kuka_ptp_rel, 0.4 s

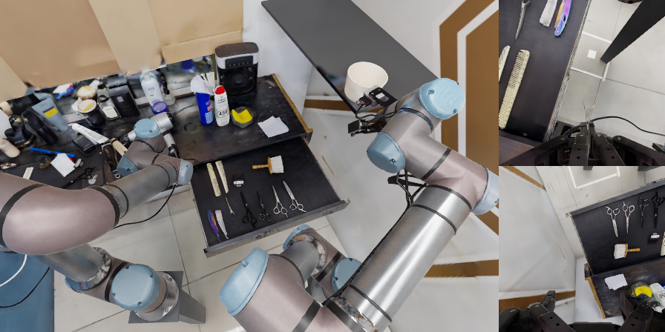R joints 44 -125 111 -95 -70 -41, 379 -372 409, 47 1 -88, 0 100 2, 87. L joints 72 -85 128 -132 -91 -52, 440 301 57, -1 -1 -100, -57 82 0, 5. Camera -134 -2 1035, 54 -2 -84, -3 -100 1

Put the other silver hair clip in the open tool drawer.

L: PTP_REL {A1 -7.06, A2 8.04, A3 -2.40, A4 -5.35, A5 -0.27, A6 11.12}
L: GRIP(0.0)
